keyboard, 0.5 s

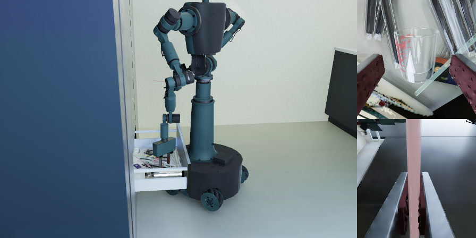R -42 524 2186, -32 0 -95, 1 -100 0, 5. L -83 885 1659, -1 100 -6, 68 5 73, 55. Base. Camera 943, 0 34 94, 100 0 0

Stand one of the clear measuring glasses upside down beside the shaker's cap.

R> x2 L> f7 s1 q1 x2
